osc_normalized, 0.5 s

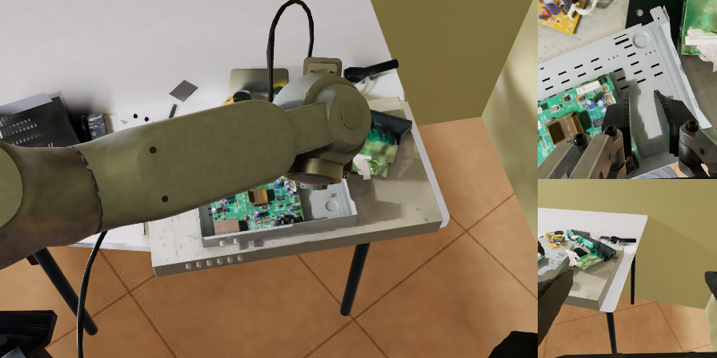R 420 -332 227, 93 26 -27, 27 -96 0, 100. L 599 -39 97, 35 -9 -93, -26 -97 -1, 19. Camera 106 86 887, 53 -6 -85, -12 -99 0

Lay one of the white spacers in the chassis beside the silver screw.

[0.000, 0.000, 0.000, 0.000, 0.000, 0.000, -1.00, 0.139, 0.289, -0.002, 0.003, -0.004, -0.007, 0.62]
